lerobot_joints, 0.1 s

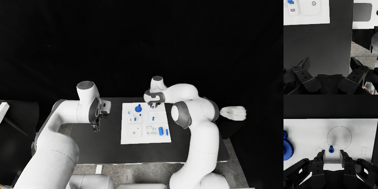R joints -3 39 15 -101 -14 137 -27, 646 -120 53, -1 0 -100, 3 -100 0, 32. L joints 0 -40 -1 -153 0 112 45, 331 247 307, -2 1 -100, -100 1 2, 85. Camera -111 21 1093, 65 -3 -76, -2 -100 2
{"right_j1.pos": -2.8, "right_j2.pos": 38.6, "right_j3.pos": 15.2, "right_j4.pos": -100.7, "right_j5.pos": -13.8, "right_j6.pos": 136.7, "right_j7.pos": -27.0, "right_grip.pos": 37, "left_j1.pos": -0.2, "left_j2.pos": -39.9, "left_j3.pos": -0.9, "left_j4.pos": -152.5, "left_j5.pos": 0.0, "left_j6.pos": 111.9, "left_j7.pos": 44.9, "left_grip.pos": 100}

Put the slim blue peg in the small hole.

{"right_j1.pos": -2.2, "right_j2.pos": 40.5, "right_j3.pos": 14.7, "right_j4.pos": -99.2, "right_j5.pos": -14.3, "right_j6.pos": 137.6, "right_j7.pos": -26.4, "right_grip.pos": 38, "left_j1.pos": -0.2, "left_j2.pos": -39.9, "left_j3.pos": -0.9, "left_j4.pos": -152.5, "left_j5.pos": 0.0, "left_j6.pos": 111.9, "left_j7.pos": 44.9, "left_grip.pos": 100}
